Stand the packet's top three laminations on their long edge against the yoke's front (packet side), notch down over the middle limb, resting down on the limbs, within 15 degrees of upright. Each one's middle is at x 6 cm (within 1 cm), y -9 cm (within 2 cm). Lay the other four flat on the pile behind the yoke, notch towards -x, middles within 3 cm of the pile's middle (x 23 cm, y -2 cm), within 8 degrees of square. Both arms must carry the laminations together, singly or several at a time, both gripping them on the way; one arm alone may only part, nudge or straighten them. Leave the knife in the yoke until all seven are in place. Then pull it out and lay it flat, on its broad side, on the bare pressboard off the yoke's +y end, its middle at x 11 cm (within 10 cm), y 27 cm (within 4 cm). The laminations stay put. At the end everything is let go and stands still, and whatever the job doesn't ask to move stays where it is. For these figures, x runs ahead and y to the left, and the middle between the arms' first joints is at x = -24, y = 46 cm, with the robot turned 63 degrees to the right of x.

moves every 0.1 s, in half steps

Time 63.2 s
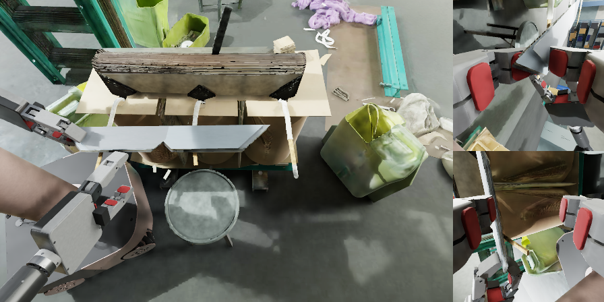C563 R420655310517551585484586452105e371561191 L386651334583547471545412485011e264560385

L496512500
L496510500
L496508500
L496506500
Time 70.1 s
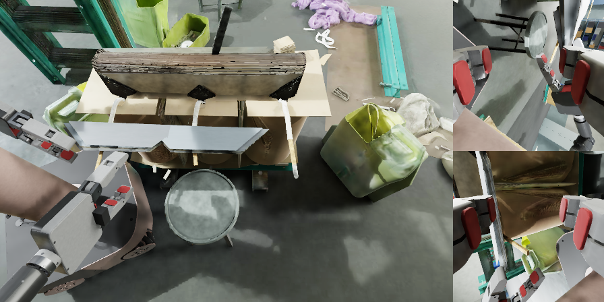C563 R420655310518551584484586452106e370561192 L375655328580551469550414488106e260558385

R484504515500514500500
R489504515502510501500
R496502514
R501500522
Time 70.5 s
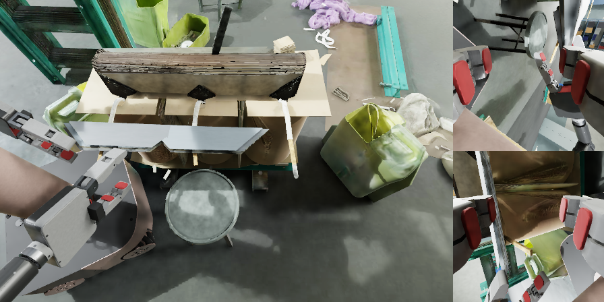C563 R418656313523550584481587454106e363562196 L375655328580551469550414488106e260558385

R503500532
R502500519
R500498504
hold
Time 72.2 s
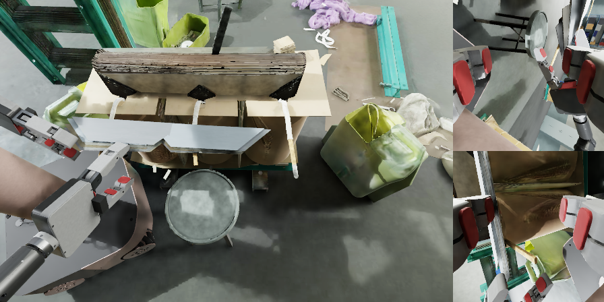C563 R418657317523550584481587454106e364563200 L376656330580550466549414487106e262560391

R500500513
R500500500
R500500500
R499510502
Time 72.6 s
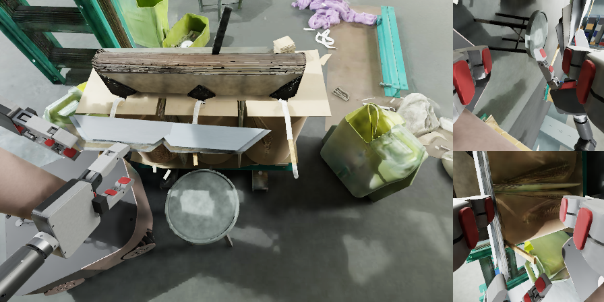C563 R418657317523550584481587454106e364563200 L376656330580550466549414487106e262560391

R500502504
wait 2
R499500502
R500500504
R500498509
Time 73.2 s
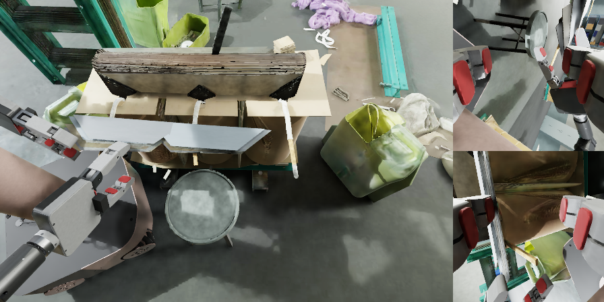C563 R419657318523550584481587454106e364563201 L376656330580550466549414487106e262560391

R500498513
R500500518
R502500519
R501498512
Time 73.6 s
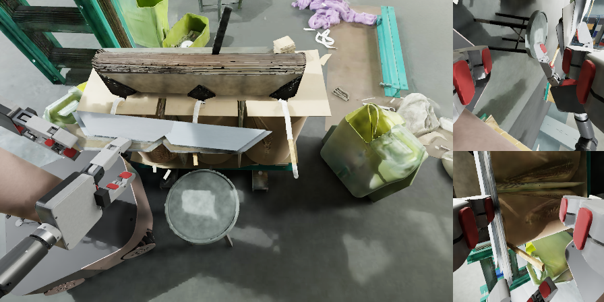C563 R419657321523550584481587454106e364564203 L376656330580550466549414487106e262560391

hold
hold
hold
L497494501
L497486501
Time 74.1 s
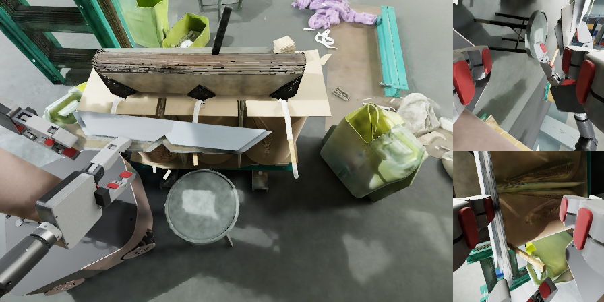C563 R419656322523550584481587454106e364564203 L376656330580550466549414487106e262560391

L499480506501498498500
L501474512502494496500
L510474525503490493500
L520474538502484490500
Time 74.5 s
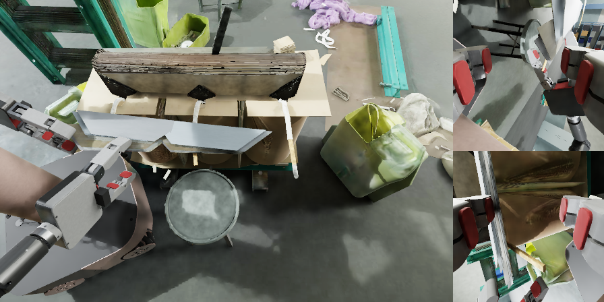C563 R419656322523550584481587454106e364564203 L377650335583548473547412489106e258558389

L530474545503482488500
L534476549504480486500
L534478549504478486500
L534478545504480486500
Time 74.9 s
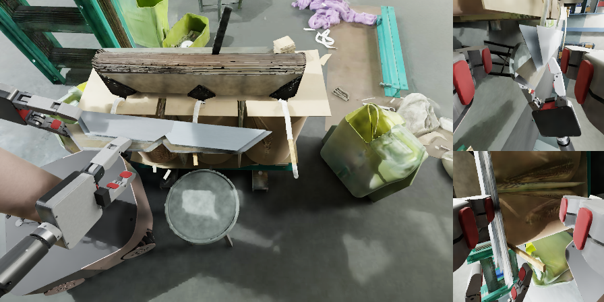C563 R419656322523550584481587454106e364564203 L384646347591540488539408494106e261559388

L528482535503484488500
L522486528502488490500e515502474
L510494511e503498479
L502500505
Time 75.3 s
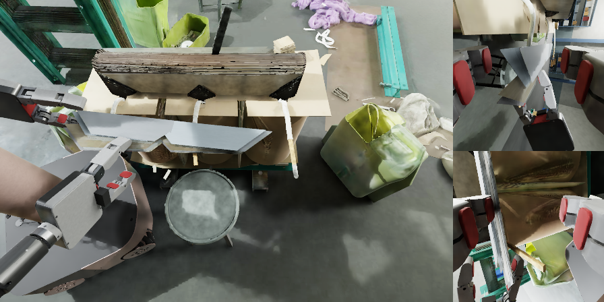C563 R419656322523550584481587454106e364564203 L388643351594534495534406495106e265560384

hold
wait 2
L508502497500500500460
L517504497500500500460
L519506498500500500460
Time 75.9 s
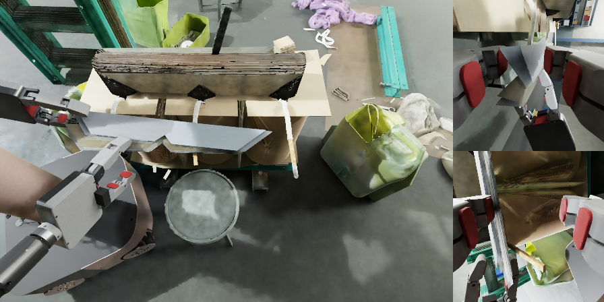C563 R419656322523550584481587454106e364564203 L390644350594535494534406495042e266561383

L518506500500500500460
L511502501500500500486
hold
hold
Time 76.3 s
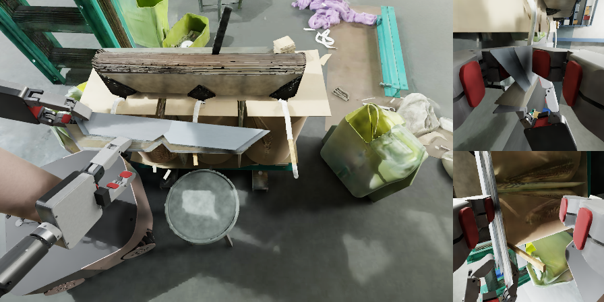C563 R419656322523550584481587454106e364564203 L392644350594535494534406495011e268561383

hold
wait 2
R499500502
R499500506 L500500500500496500500
R500496504 L500500500500494500500e499494473
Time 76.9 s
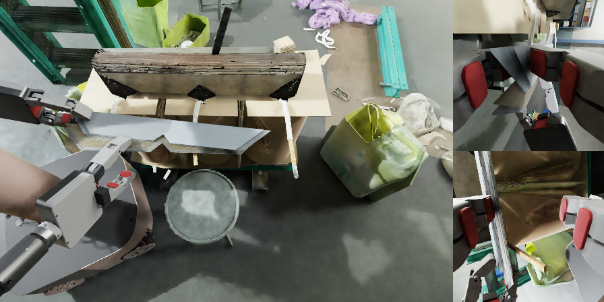C563 R419656322523550583481587454106e364564203 L392644351594535496534406495011e268561381

R500492504 L501500498500494500500e502494472
R498482490 L497502501499494502500
R498470475
R501468474
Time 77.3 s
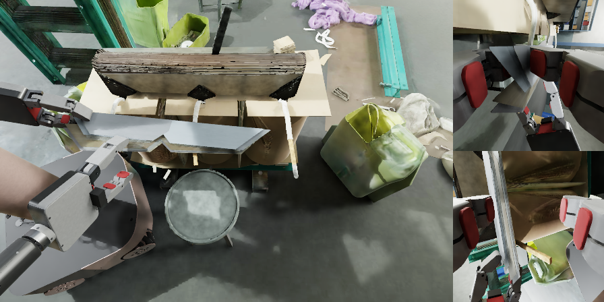C563 R419652320523550584481587454106e363563199 L392644350594535498535406496011e268560378

R497474474
R498486486
hold
hold
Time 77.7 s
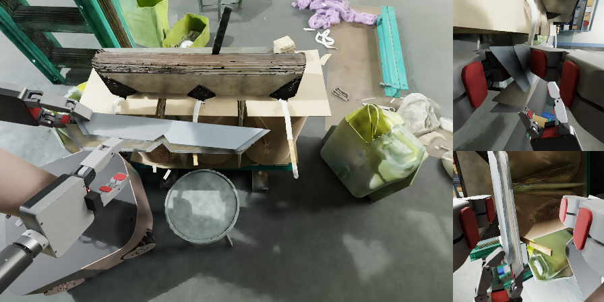C563 R418649317523550584481587453106e363561194 L392644350594535498535406496011e268560378

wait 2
R500496496499500502469 L499496502505500498500
R499492493499500502469 L499490502510500498500
R499486488 L501484503519502498500
R498482486501502503500 L502478505527506495500
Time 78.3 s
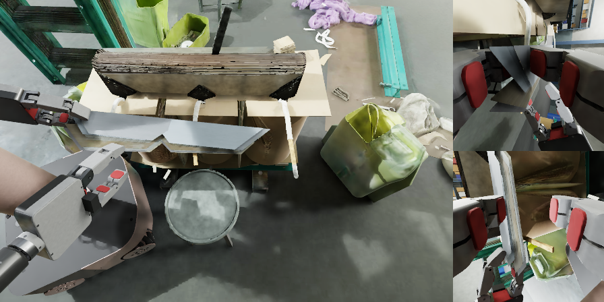C563 R418647315523550583480586453075e363560191 L392642351594534500533407486011e268560376

R501476489507514519500 L501474507540512490500
R506472492511526534500 L503468508551518486500
R511468501517540552500 L504468506552522487500
R515466509526552567500 L505468504554526488500
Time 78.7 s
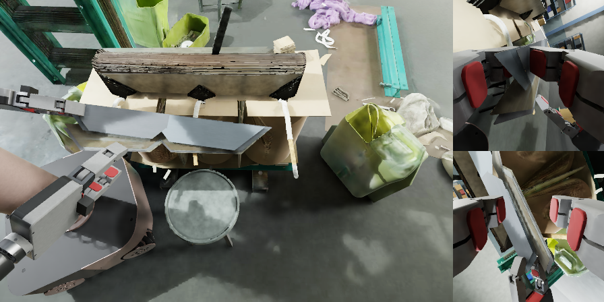C563 R420641314527549583444578472075e359559189 L392635351597525497520417448011e267560378

R517466515528558573500 L504472502553526492500
R517466517527558574500 L502476501550524492500e478492514
R516466518528558577500 L501478498546522491500
R516472518526558576500 L499484497546520491500
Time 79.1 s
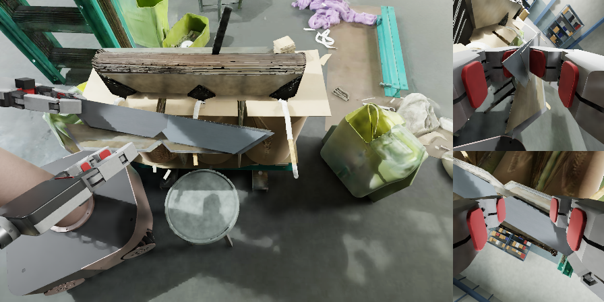C563 R424635317534551579409540513075e352558193 L393630351597521489505438422011e263559382

R516470523529560575500 L500482496546520491500
R519470526529560575500 L501486494543520494500
R516474527528560577500 L502488492543520494500
R517474530529560575500 L499490493543520494500
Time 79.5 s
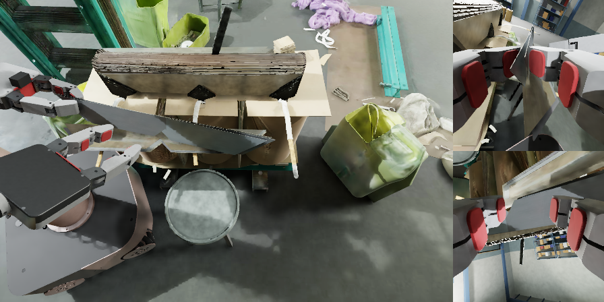C563 R427629323538557573425473560075e340556214 L393627350596521480486472405011e260558385

R515478529527560574500 L498494490543518494500
R517478530526560576500 L498494490543518494500
R520482534527560574500e523500559 L498498490544520496500
R520488534527558570500e543520522 L496500489546520497500
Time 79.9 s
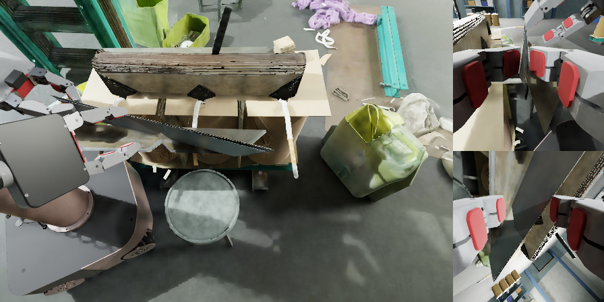C563 R430626328536563569478434572075e338552233 L393626347594524474473501404011e257556385

R520504529518538546500 L495502491538514498500
R516518527509518522500 L498502495529510498500
R509522518504508511500e529516496 L499502497514506498500
R506520511e526518483
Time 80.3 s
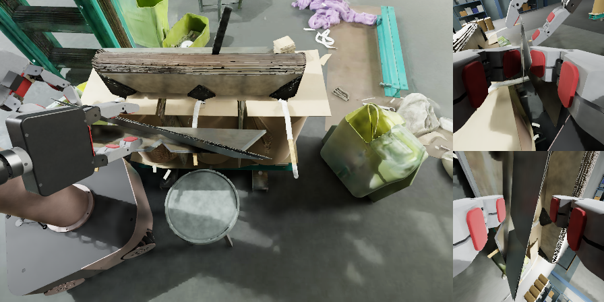C563 R433629334533565569509425566075e345556235 L392626346592528472465523409011e255554383

R504512506
hold
hold
hold
hold
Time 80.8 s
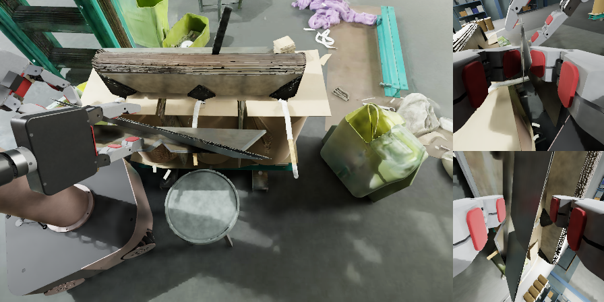C563 R433630335533565569508426566075e346557234 L392626346592528472465523409011e255554381

R501508498501504503460 L499500497509498500500
R502514496501510503460 L497502492519494498500
R503520493501514503473 L495504487527490495500
R502524492502516505481e489496495 L496506485534488494500
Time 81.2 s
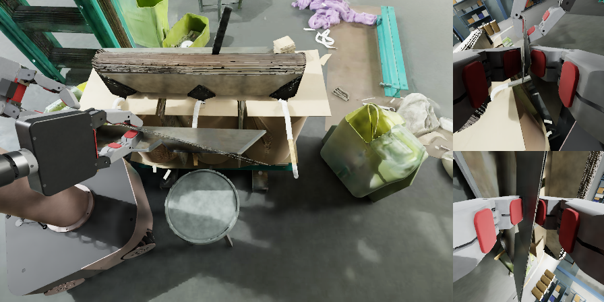C563 R434633334537565566517425564010e344555236 L391627344593530480469540414011e255551371

R501520494499510502500e497502488 L496508485535486492500
R496514498499506502500 L492514485535486492500
R498506499 L496508489523490493500
Re509512480 L497506492514492498500
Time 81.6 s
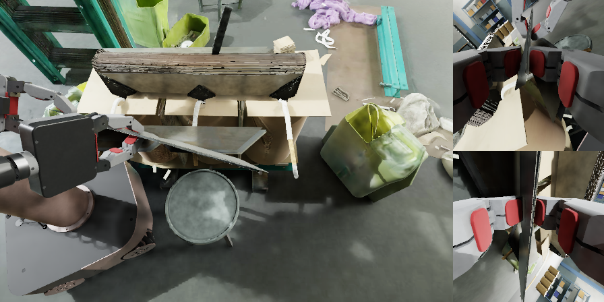C563 R434636333539566564520425564010e343555235 L390628341596527494478558422011e262548358

Re514518471 L501504494507496499500
Le499508513
Le493508514
hold
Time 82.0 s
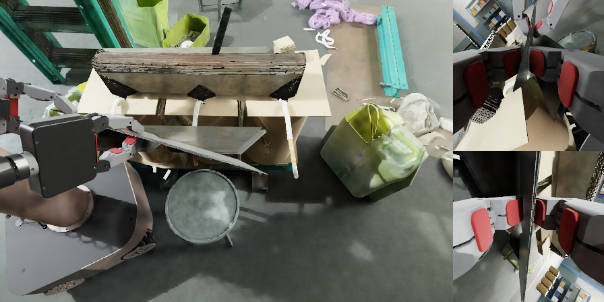C563 R434636333539566564520426564010e345557232 L390629342596527497481561423011e263549358

hold
hold
hold
hold
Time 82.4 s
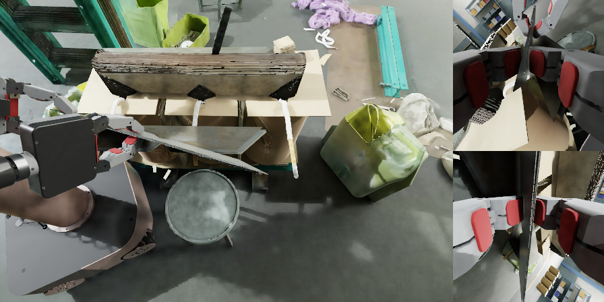C563 R434636333539566564520426564010e345557231 L390629341596527497481561423011e263549358

hold
R501494503 L499494502501504494500
R502486505502500496500 L500490504501506487500
R506476511501498494500 L503486508500508480500
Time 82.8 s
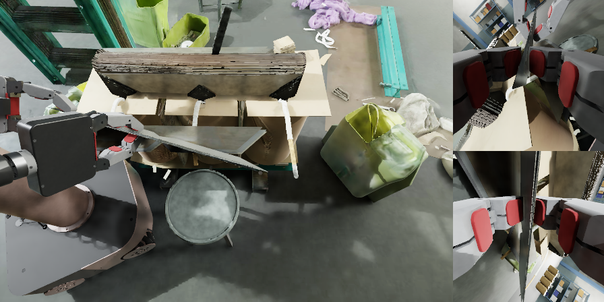C563 R434634334540565565519425563010e345557231 L391627342598520495483562424011e266553362

R504470515498496495500e517514483 L505482509501510474500
R516468527500492496500e552530478 L516484514504504478500
R528474535499486497500 L527484517504498482500
R545478550498480499500 L539486521504490491500
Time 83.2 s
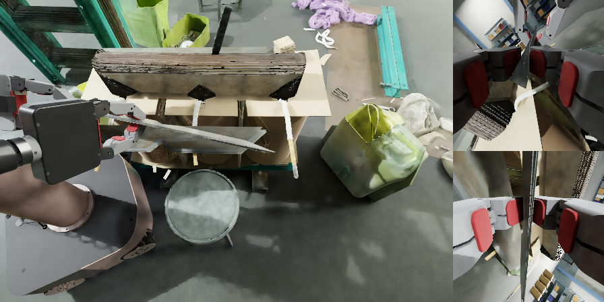C563 R438629340536565567513425565010e357561230 L394624345600506494492566425011e281561370

R559480563499474502500 L556484526504482495500e577502483
R564482570498474504500e671508521 L557484533501476498500e570498478
R564486570494476504500e665482533 L563484536499478502500
R563484574493480501500 L553484547490484502500
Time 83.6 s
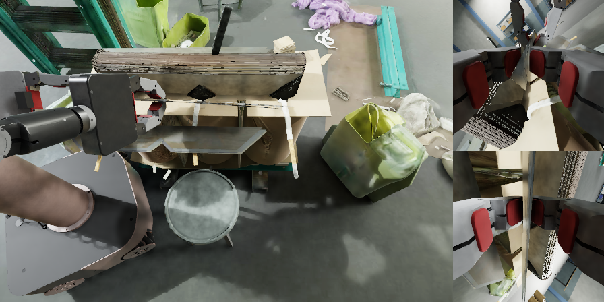C563 R450626355521568571504427569010e389561236 L407620352599505509503565424011e290560366

R556484577493486501500 L544484562483488503500e437496497
R539490571492490503500 L533484571477490502500
R532486568493492501500 L523486564471496502500
R519494549492494498500 L515488553468498503500
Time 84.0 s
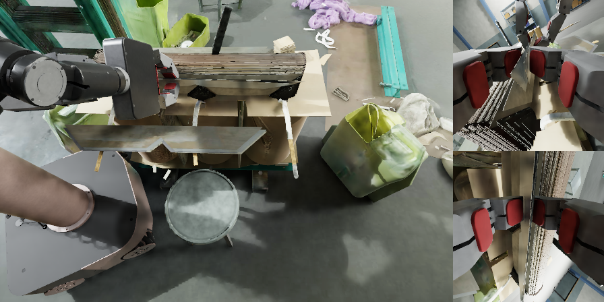C563 R456625368514572568501431573010e406549250 L414617365599509513506552415011e279559366

R512490535495496497500 L506488543465498504500
R505496522496496500500e533462520 L501490531465500504500
R505494518496496498500e533462515 L500490529463500503500
R507498512496496498500 L500494524465500504500
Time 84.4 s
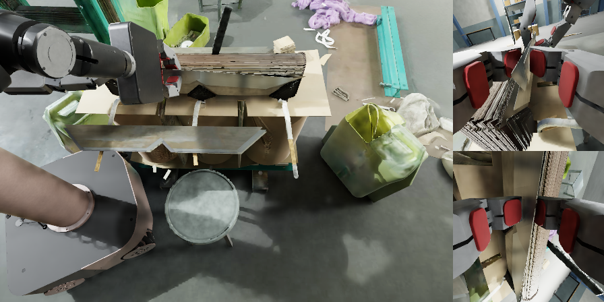C563 R458624374512574566499434575010e412539256 L415615373598515509505525403011e270558369

R504500515496496498500 L500496524465500504500
R504498511498496499500 L500498520472500502500
R501498507 L499500511481500502500
L498500508488500501500
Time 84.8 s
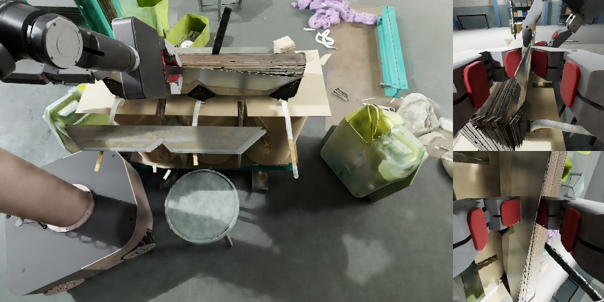C563 R458624376511575565498435576010e414534259 L415615376598518506505508400011e267558372

Re510488502
Re511490501
Re505490503
Re502490505
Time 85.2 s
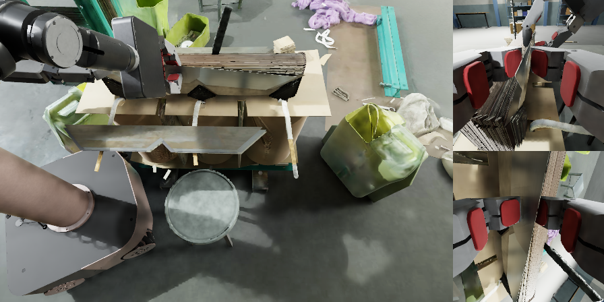C563 R458624377511575565498435576010e415533259 L415615376598519506505506400011e266558372

Re501492507
Re501492507
Re502492505
Re502492505
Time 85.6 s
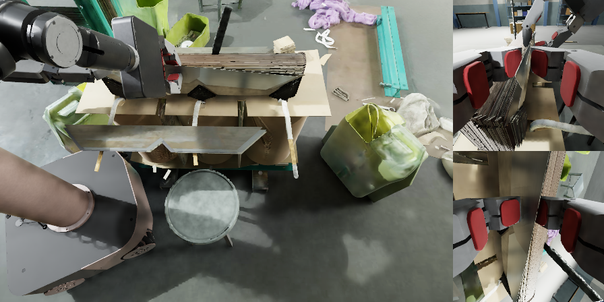C563 R458624377511575565498435576010e415533259 L415615376598519506505506400011e266558372

R502500501498500499540e505490504
R502500501498500499540e507490503
R501498498500500500540
R501500498502500501540
